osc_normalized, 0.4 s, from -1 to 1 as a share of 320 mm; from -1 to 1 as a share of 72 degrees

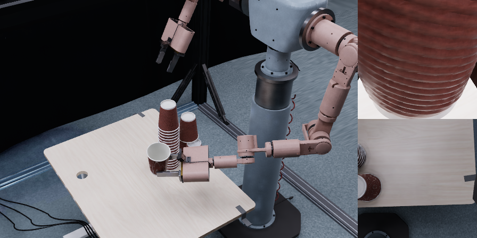R 403 -255 372, 47 0 -88, 1 -100 0, 82. L 638 99 182, 81 -57 -13, -55 -81 18, 69. Camera 1288 1254 1414, -43 -67 -61, -84 54 0

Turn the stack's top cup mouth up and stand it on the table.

[0.000, 0.000, 0.000, 0.000, 0.000, 0.000, -1.00, -0.173, 0.052, -0.326, 0.110, -0.030, 0.078, -0.64]
